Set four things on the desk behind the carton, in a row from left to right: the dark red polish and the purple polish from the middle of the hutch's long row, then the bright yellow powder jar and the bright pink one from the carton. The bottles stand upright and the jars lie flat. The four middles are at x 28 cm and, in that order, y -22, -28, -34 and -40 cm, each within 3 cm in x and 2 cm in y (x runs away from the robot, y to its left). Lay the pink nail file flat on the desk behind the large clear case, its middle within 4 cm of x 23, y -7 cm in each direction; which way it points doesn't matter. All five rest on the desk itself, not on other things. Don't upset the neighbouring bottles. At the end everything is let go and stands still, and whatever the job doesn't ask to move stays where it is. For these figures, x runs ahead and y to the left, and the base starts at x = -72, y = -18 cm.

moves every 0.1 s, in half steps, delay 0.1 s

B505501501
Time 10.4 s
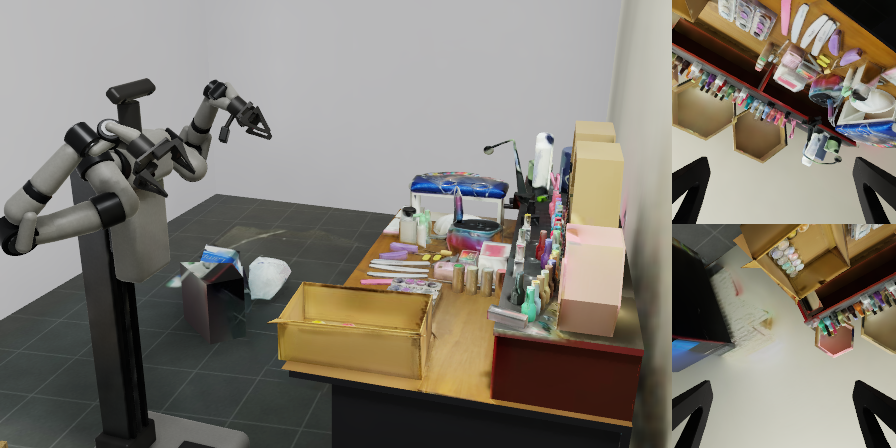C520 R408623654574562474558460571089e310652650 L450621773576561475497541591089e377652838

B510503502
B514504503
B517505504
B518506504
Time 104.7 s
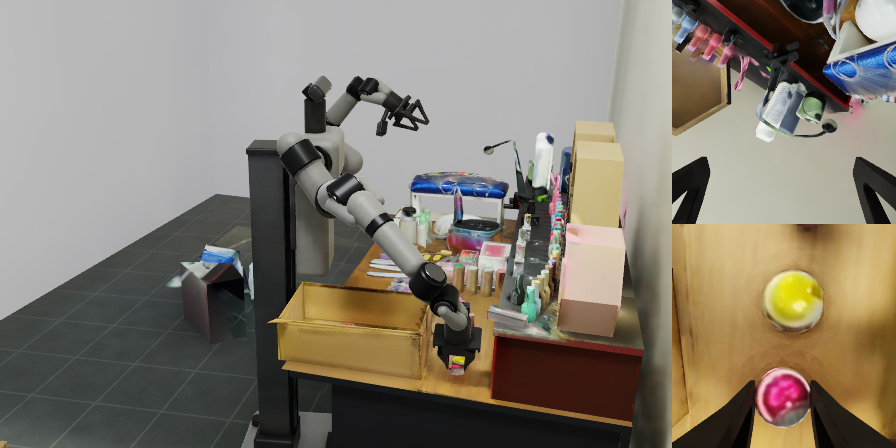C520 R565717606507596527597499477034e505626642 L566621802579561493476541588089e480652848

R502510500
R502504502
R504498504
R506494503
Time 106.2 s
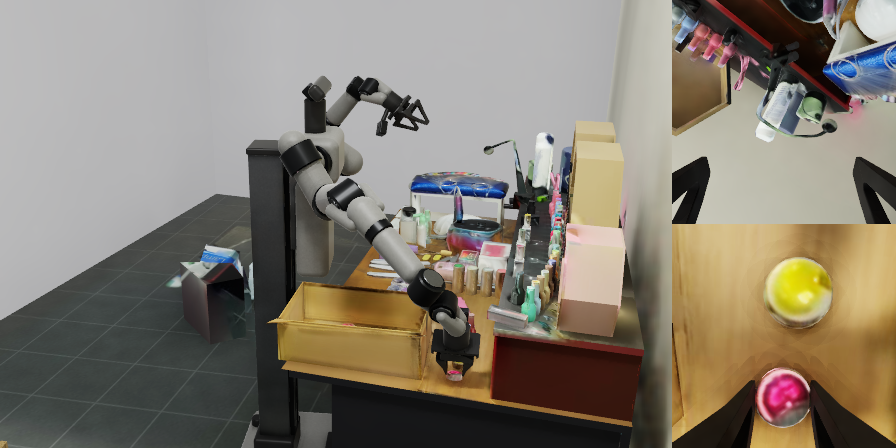C520 R565719605507596527597500477034e505629642 L566621802579561493476541588089e480652848

R507494505500498500512
R507494505500498500508
R505496506
R505496506
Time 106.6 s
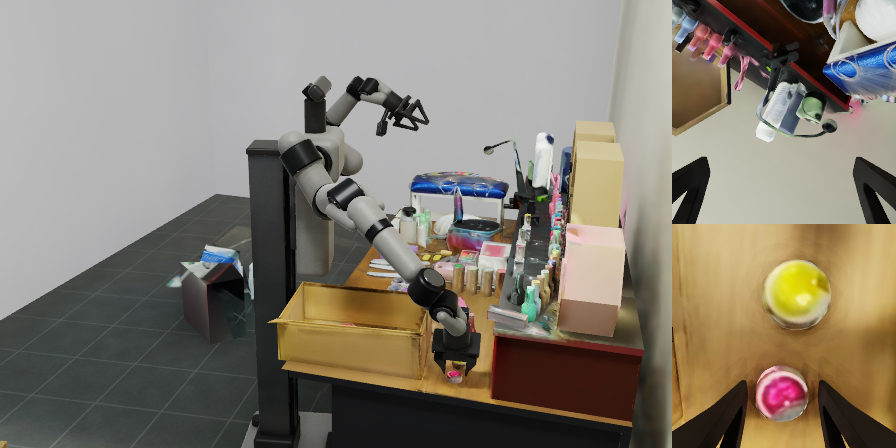C520 R565719605507596527597499477045e505628642 L566621802579561493476541588089e480652848

R503496506
R505480508
R507462509
R519456528
R521462548
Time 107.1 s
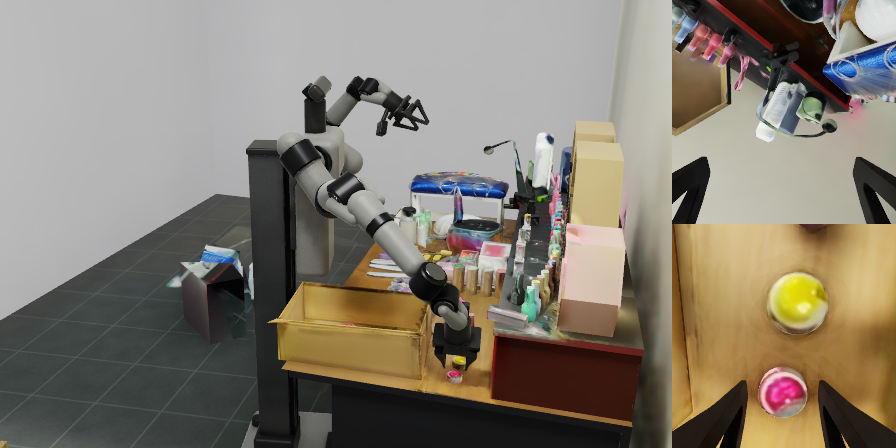C520 R565715607506596527598500478045e505623643 L566621802579561493476541588089e480652848

R510454555
R497440545e481420508
R499412526e475416513
R506390519501498494500
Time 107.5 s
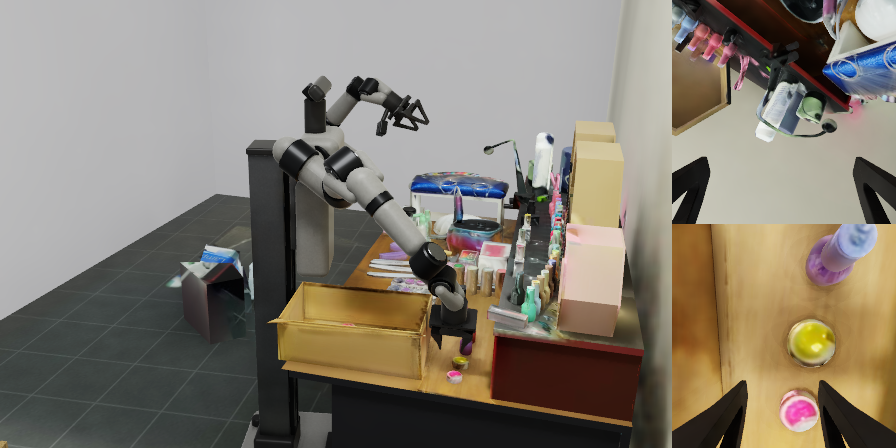C520 R564707616504596527598502478045e503609644 L566621802579561493476541588089e480652848

R505380506
R505378508
R505382509
R501390508
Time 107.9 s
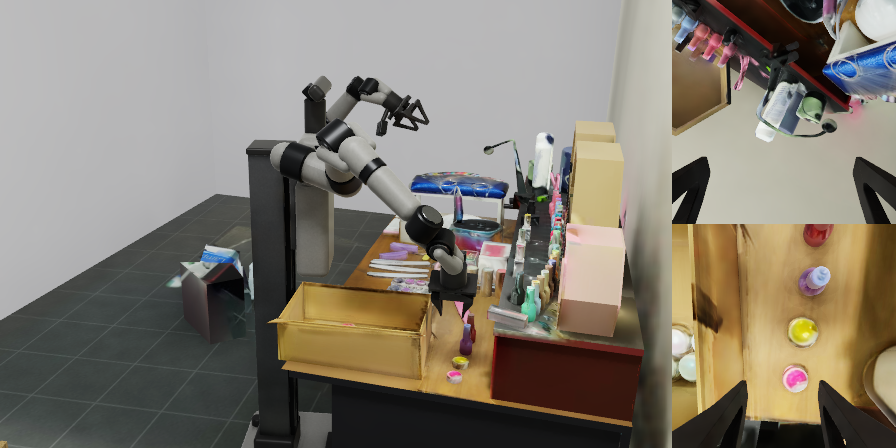C520 R563686617507596527597500477045e499594648 L566621802579561493476541588089e480652848

R499414508
R499432508
R499464508
R499488508
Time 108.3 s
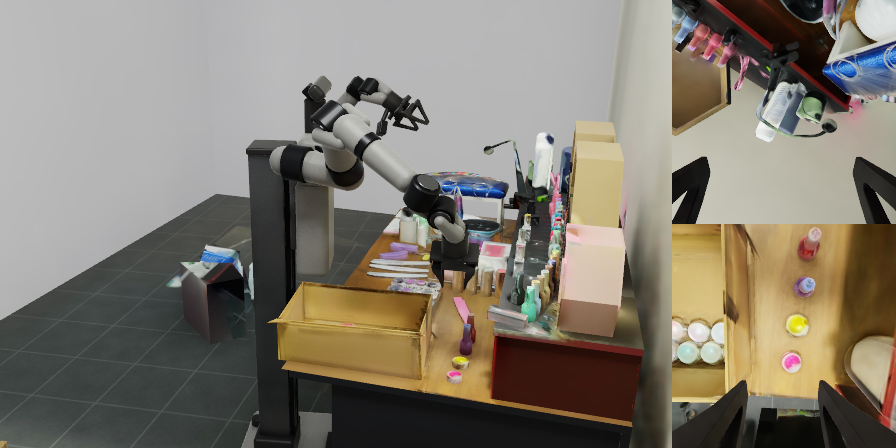C520 R563670617507596527597499477045e496586653 L566621802579561493476541588089e480652848

R499498508
R499498508
R499498508
R499498508
R499498508
R499498506
R499498506
R499498506
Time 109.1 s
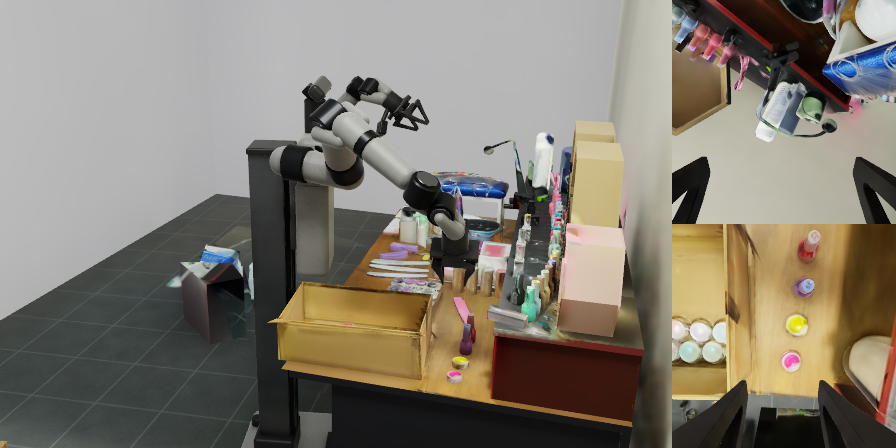C520 R563669617507596527597499478045e496585653 L566621802579561493476541588089e480652848

R499498506
R499498506
hold
hold
hold
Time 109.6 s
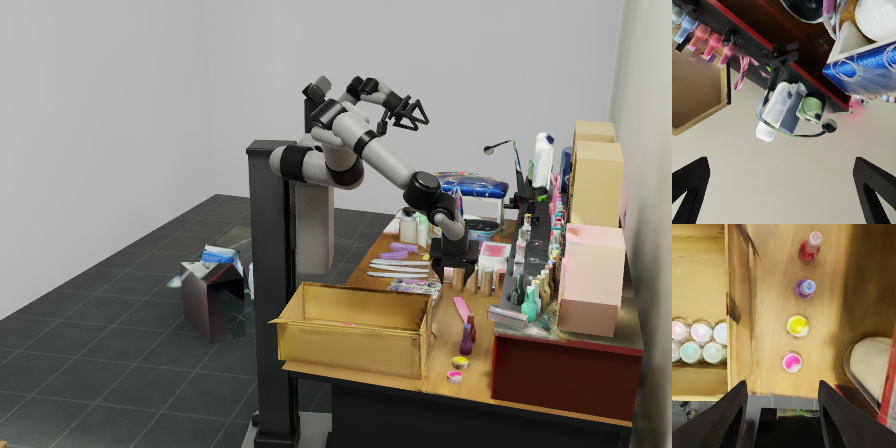C520 R563669617507596527597499478045e496585653 L566621802579561493476541588089e480652848

hold
hold
hold
hold
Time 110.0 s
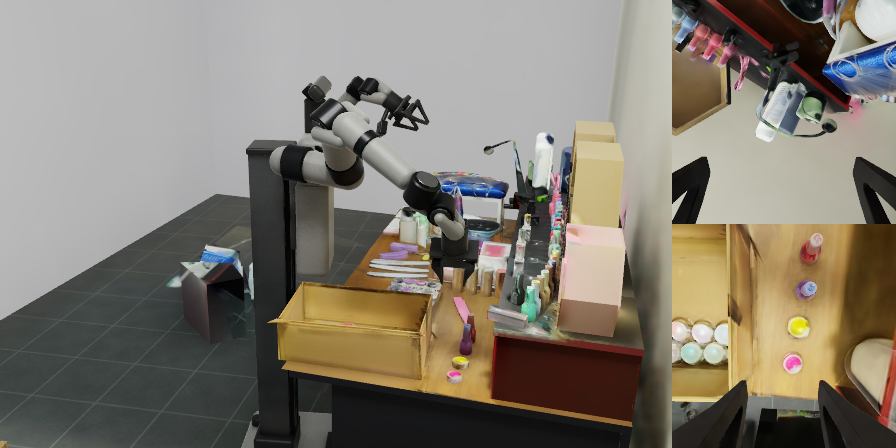C520 R563669618507596527598499478045e496585653 L566621802579561493476541588089e480652848

hold
hold
hold
hold
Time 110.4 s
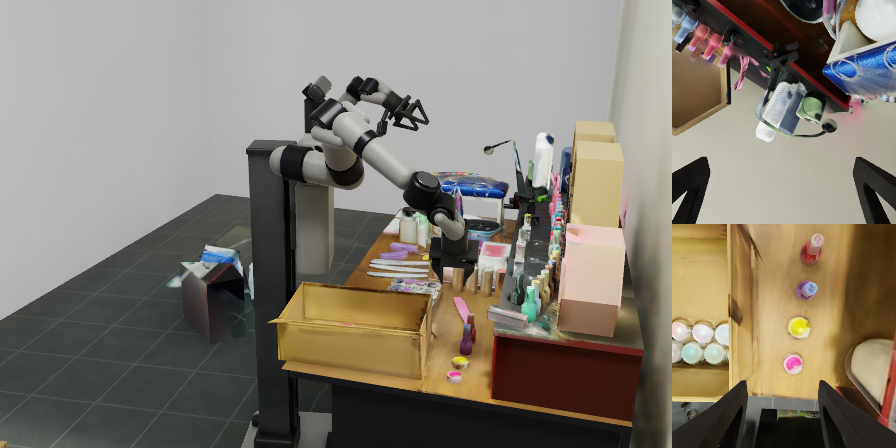C520 R563669618507596527598500478045e496585653 L566621802579561493476541588089e480652848

hold
hold
hold
hold
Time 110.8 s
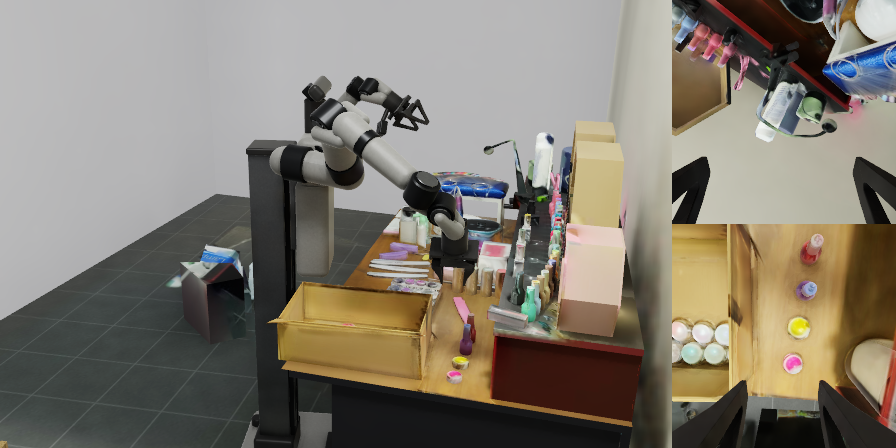C520 R563669618507596527598500478045e496585653 L566621802579561493476541588089e480652848

done
